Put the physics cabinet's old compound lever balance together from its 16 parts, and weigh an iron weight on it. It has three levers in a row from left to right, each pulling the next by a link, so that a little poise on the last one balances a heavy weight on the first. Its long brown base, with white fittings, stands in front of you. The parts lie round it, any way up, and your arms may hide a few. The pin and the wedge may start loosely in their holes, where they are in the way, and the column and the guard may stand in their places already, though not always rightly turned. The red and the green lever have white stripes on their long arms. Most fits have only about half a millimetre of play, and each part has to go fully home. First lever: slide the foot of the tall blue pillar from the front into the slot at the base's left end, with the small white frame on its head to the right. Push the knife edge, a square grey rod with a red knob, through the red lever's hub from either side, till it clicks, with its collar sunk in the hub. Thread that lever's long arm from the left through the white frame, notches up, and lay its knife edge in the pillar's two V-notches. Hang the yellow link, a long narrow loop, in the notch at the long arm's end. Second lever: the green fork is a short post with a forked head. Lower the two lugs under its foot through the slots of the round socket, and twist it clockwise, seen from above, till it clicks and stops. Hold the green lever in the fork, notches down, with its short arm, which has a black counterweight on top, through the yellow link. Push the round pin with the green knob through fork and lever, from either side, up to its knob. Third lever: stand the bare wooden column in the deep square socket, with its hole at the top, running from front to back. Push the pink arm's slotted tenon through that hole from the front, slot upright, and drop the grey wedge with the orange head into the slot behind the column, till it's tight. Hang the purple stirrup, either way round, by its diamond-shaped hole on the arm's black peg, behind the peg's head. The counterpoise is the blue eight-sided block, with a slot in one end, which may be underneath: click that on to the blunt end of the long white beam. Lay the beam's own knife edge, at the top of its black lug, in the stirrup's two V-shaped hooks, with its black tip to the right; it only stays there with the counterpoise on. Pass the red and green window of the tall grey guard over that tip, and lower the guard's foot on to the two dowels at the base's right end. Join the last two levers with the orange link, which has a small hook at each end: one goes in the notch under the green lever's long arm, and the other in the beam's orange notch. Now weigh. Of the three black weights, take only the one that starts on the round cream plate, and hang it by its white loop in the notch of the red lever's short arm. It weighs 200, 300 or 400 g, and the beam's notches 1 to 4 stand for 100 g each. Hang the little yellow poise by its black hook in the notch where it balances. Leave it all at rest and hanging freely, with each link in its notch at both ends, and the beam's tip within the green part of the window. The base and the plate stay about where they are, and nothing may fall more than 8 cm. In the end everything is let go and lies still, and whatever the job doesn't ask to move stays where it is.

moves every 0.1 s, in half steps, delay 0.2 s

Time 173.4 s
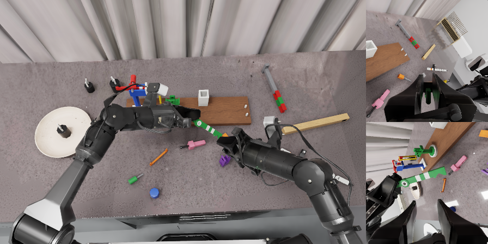C563 R526657314430553548538584462032 L512649331587541528550434444013

R500512516468528530500
R500510516468528530500
R500510516468528530500
R500512516467528529500
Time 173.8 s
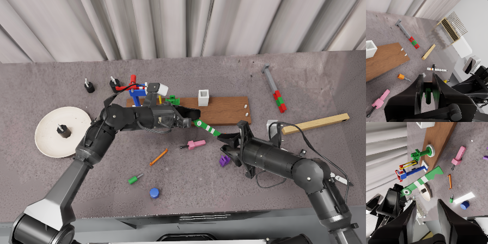C563 R526658315430550551517581443032 L512649331587541528550434444013

R500512516467528529500
R500512516467526529500
R501512514468526530500
R501512514468526530500
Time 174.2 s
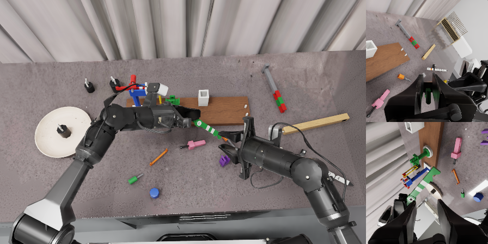C563 R525658317430548553495571430032 L512649331587541528550434444013

R501512514466528532500
R501514514466526532500
R503514513466526532500
R502514512468526530500
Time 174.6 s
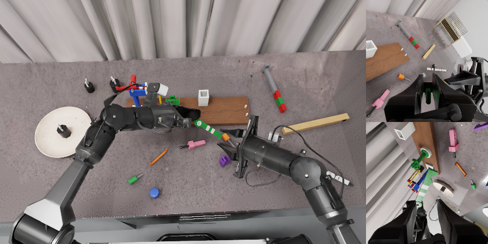C563 R525659319431545556473556421032 L512649331587541528550434444013

R502512512473522527500
R502512509475520523500
R499512506483512514500
R500510503489506509500
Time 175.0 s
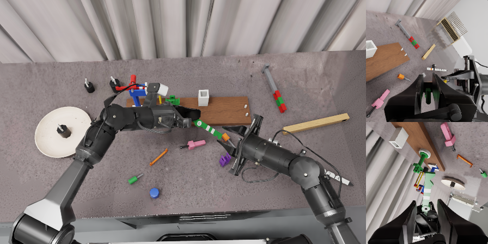C563 R526659321432543559454538419032 L512649331587541528550434444013

R498510501494502502500
R499510498
R499512498
R499510498
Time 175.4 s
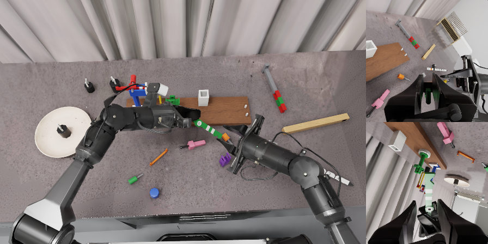C563 R526659321432543560449532420032 L512649331587541528550434444013

R497510500
R497506500
R499504498
hold
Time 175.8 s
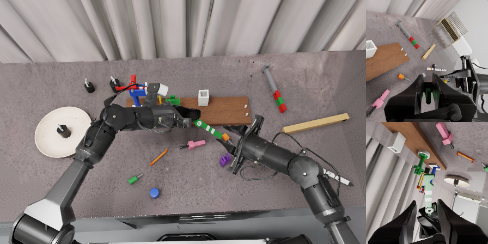C563 R526660321433544560449531420032 L512649331587541528550434444013

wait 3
R488508507
R477514513501498502500
R480512513
R482512516
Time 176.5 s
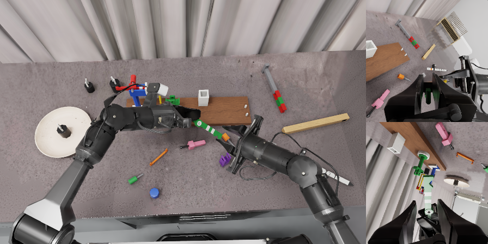C563 R525661322433544559449531419032 L512649331587541528550434444013

R482508516
R482508516
R489504512
R489502509
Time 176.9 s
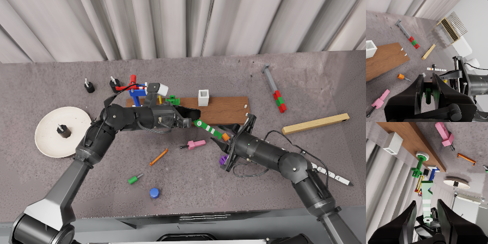C563 R522664324432544559450530419032 L512649331587541528550434444013

R489500509
R487502510
R487502510
R487500510502498503500
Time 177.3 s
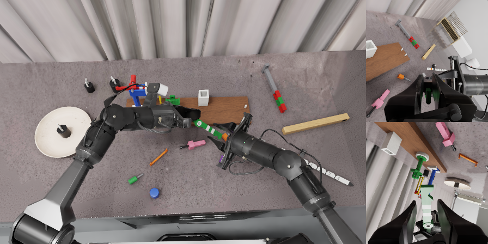C563 R520666326433544559449530419032 L512649331587541528550434444013

R492496506
R496494501
R499492498
R499492498
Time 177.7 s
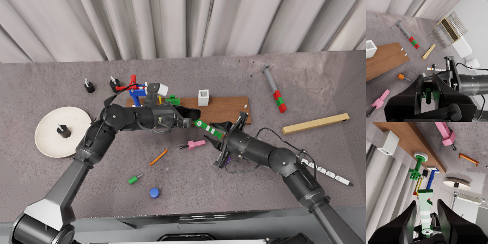C563 R518667327432544558450530419032 L512649331587541528550434444013

R499492498
R499492498
R499494498
R499494498
R500494497
R500496497
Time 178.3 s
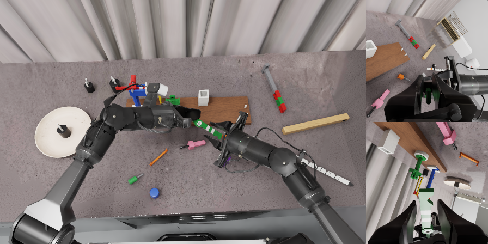C563 R518667327431543558450530419032 L512649331587541528550434444013

R502496499
R502496499
R502496499
hold
R500498500500500500468
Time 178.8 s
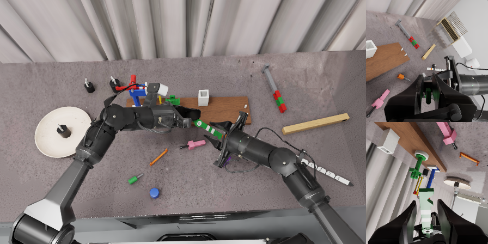C563 R518667327431543558450530419032 L512649331587541528550434444013

R500498500500500500468
R500498500500500500482
R499500498500500500485
R499500498500500500485
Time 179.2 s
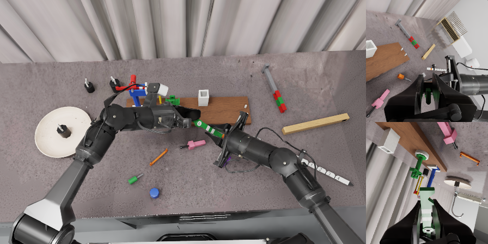C563 R518666327431543559450530419016 L512649330587541528550434444013

R499500498500500500485
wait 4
L500500503500500500514
L500500503500500500514
L500500503500500500511
hold
hold
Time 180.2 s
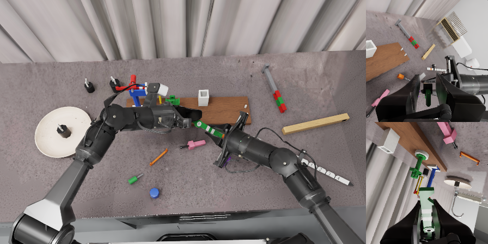C563 R518666327431543559449530419016 L512649330587541528549434444025

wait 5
L483494495
L471490492
L466486489
L474488487
L478492489
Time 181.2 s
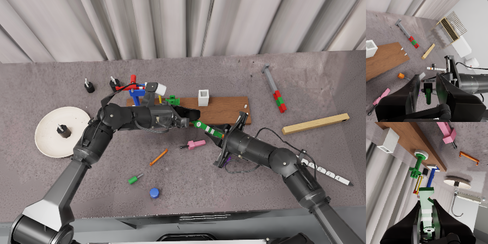C563 R517666327431543558450530419016 L510648330587541528549434444025

L480496488
L480496491
L481496489
L481498489
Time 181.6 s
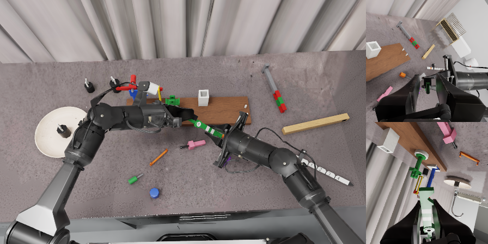C563 R517666327431543559450530419016 L506645329587541528549434443025

L483498491
L485498491
L489500493
L493504495
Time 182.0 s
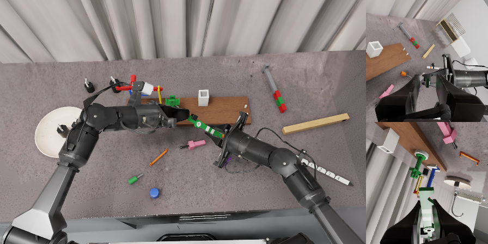C563 R518666327431543559450530419016 L503644328587541528549434443025

L496504495
L498506497
L499506496
L498506497
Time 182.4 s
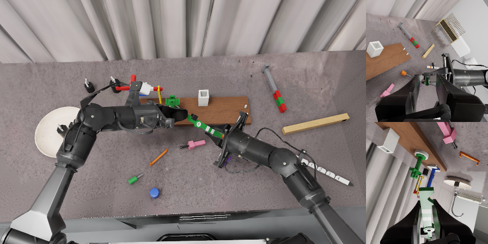C563 R518666327431543559450530419016 L503643328587541528549434443025

L499504498
hold
hold
hold
